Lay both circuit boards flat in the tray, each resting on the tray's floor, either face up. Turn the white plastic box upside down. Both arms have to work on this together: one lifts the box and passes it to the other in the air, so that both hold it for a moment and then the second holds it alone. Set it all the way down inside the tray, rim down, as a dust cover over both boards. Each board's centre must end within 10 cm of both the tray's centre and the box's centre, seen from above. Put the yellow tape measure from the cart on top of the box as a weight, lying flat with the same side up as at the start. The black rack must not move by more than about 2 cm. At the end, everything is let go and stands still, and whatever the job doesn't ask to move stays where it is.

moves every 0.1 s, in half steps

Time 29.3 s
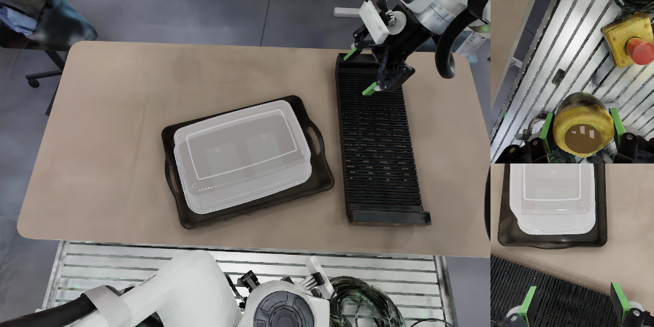C570 R560649354453588487467497594088e596565246 L510684240500600501559500419067e415559199

L481402562
L478386578
L472402586
L475412592
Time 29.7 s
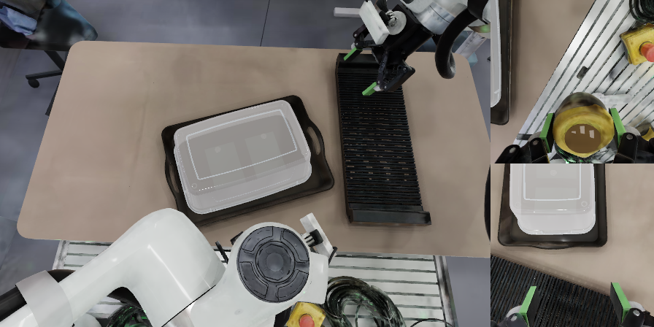C570 R560649354453588487467497594088e596565246 L506664256501600501559500419067e411559194

L476430606
L479444616
L485472625
L490486631
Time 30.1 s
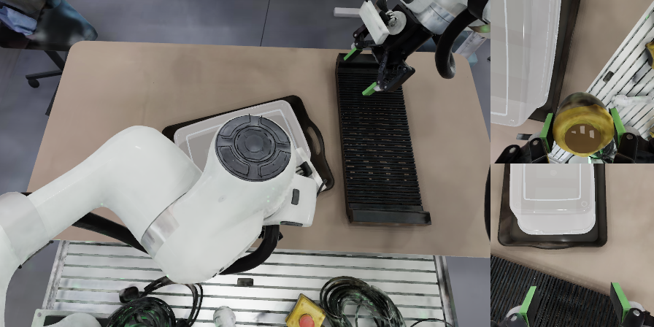C570 R560649354453588487467497594088e596565246 L502654281501600501559500420067e412557206

L492500633e498492637
L494502633e491502643
L494504629
L493502625
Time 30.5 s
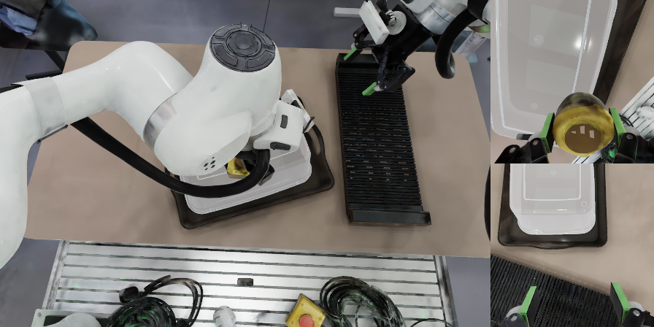C570 R560649354453588487467497594088e596565246 L500655309501600501559500419067e411558232

L494504603
L494514585
L498534548e493524565
L498546526e494520549
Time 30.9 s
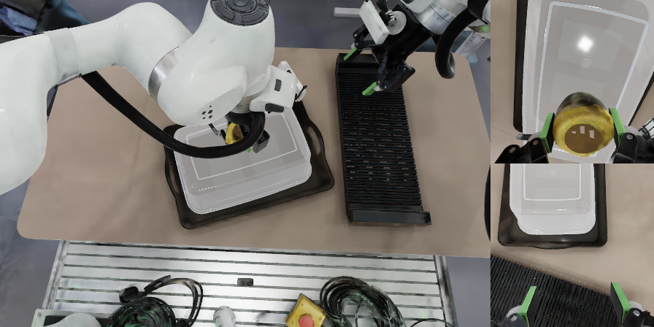C570 R560649354453588487467497594088e596565246 L499659324500600500559500419067e410563248

L501540508
L500528504
L500510502500500500521
L500506502498500500521
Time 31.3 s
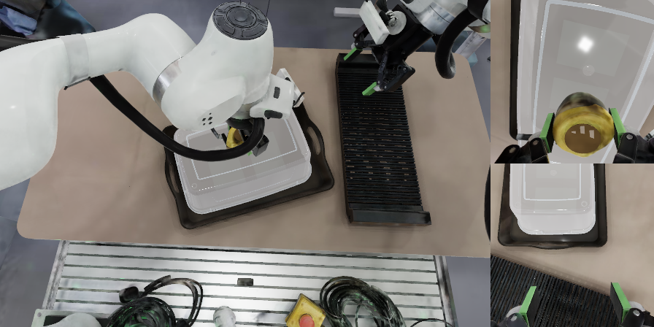C570 R560649354453588487467497594088e596565246 L499664324500600500559500419070e409564251

L498502502498498500521
L498502502498500500514
L500502500500500500505
hold
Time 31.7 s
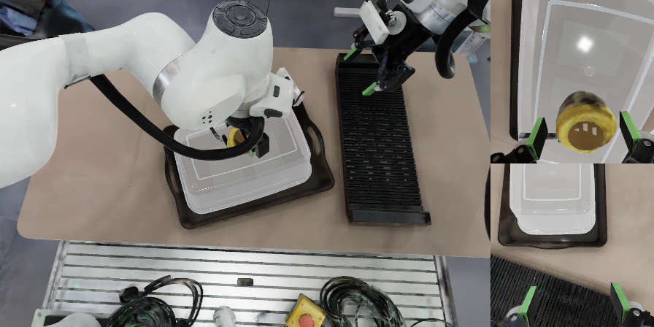C570 R560649354453588487467497594088e596565246 L499664324500600500559500419087e409564251

hold
hold
L498480500
L498456500
L479420492
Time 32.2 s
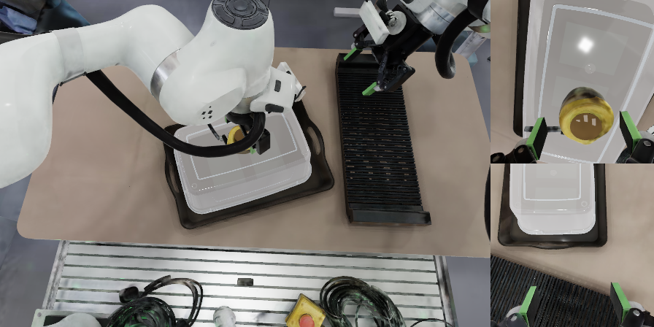C570 R560649354454588487467497594088e596565246 L499658325500600501560500420087e409563248

L463402483
L432408473
L415424464
L417448466
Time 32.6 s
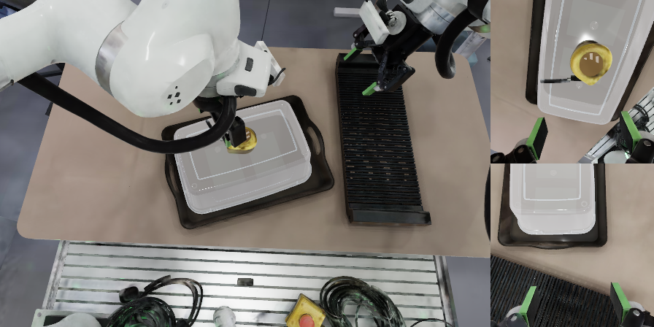C570 R560649354454588487467497594088e596565246 L485641320500600501560501420087e409557229

L434456471
L456472479
L465480487
L485492491
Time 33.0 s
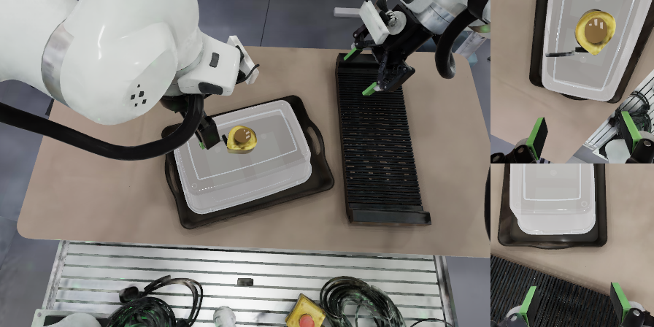C570 R560649354454588487467497594088e596565246 L476634316500600501560500420087e411556216

L498498494
L504502498
hold
hold
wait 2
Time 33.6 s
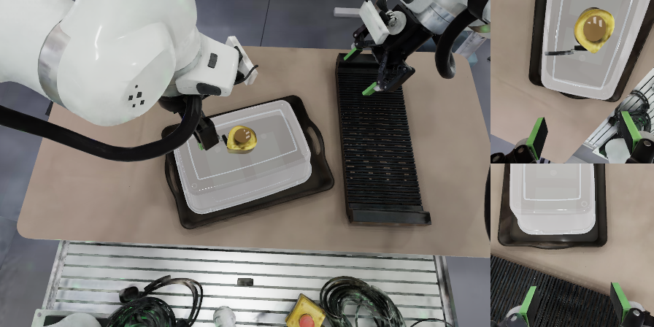C570 R560649354454588487467497594088e596565246 L476634316500600500559500419087e411556215

hold
hold
hold
hold
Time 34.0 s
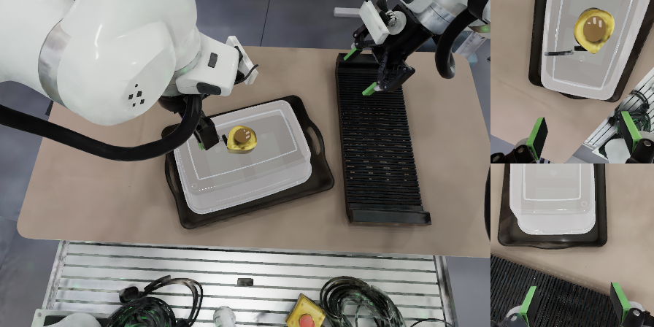C570 R560649354454588487467497594088e596565246 L476634316500600500559500419087e411556215

hold
hold
hold
hold
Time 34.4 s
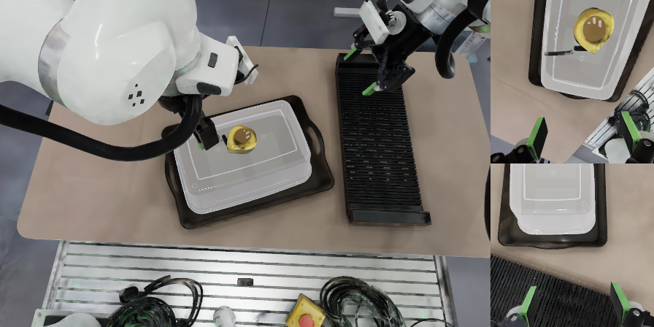C570 R560649354454588487467497594088e596565246 L476634316500600500559500419087e411556215

done
